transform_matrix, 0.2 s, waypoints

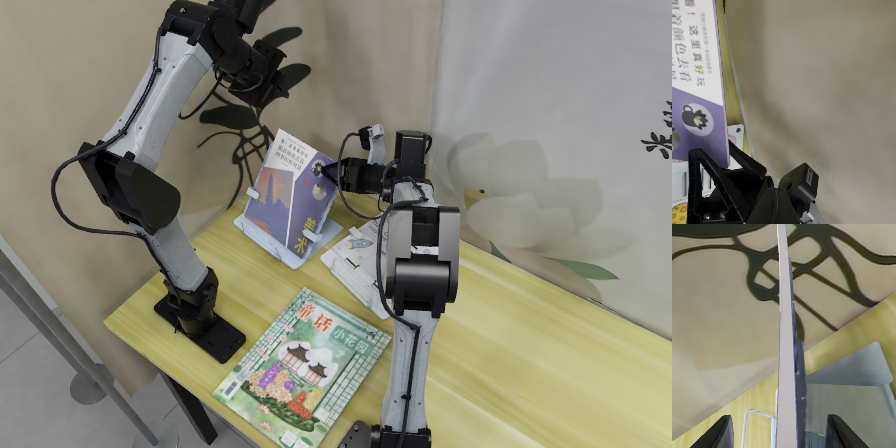R 366 173 174, -12 96 -25, 77 -7 -64, 37. L 326 257 352, 61 -6 -79, 78 -6 62, 0. Camera -238 -290 896, 52 39 -76, 60 -80 0
right matrix: 0.629 0.768 -0.117 0.366 0.266 -0.071 0.962 0.173 0.730 -0.636 -0.248 0.174; gripper: 0.037
left matrix: 0.085 0.785 0.614 0.326 0.996 -0.063 -0.057 0.257 -0.006 0.617 -0.787 0.352; gripper: 0.000

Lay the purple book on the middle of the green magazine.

right matrix: 0.615 0.783 -0.088 0.373 0.243 -0.082 0.967 0.179 0.750 -0.616 -0.241 0.183; gripper: 0.018
left matrix: 0.087 0.786 0.612 0.326 0.996 -0.064 -0.059 0.257 -0.007 0.615 -0.789 0.352
